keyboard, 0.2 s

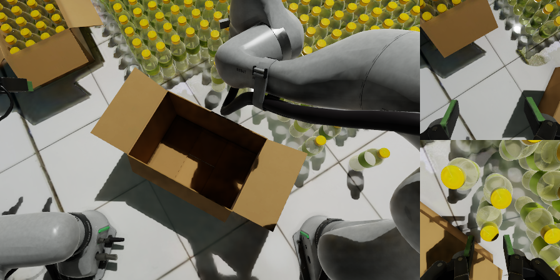R 73 728 412, 0 100 0, 96 0 29, 45. L -486 555 296, 3 90 44, 100 -4 1, 90. Camera 925, -3 96 28, 100 3 0

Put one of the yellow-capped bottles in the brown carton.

R> f11
